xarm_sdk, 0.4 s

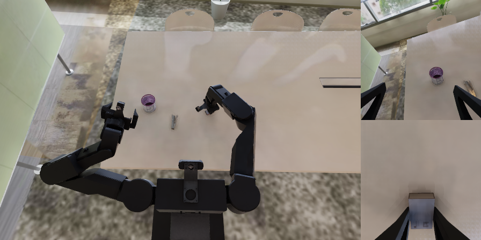R 575 -135 15, 2 0 -100, 91 42 2, 30. L 340 295 422, 95 -2 -32, -12 -94 -32, 100. Camera -128 15 1173, 48 3 -88, 2 -100 -2
right.set_servo_cartesian([575.5, -134.7, 14.6, 179.1, 0.5, 115.1])
right.set_gripper_position(258)
left.set_servo_cartesian([339.8, 295.2, 421.6, -135.6, -63.0, -48.6])
left.set_gripper_position(846)

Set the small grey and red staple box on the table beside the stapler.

right.set_servo_cartesian([572.1, -129.1, 38.4, 179.3, 0.6, 115.3])
right.set_gripper_position(212)
left.set_gripper_position(844)
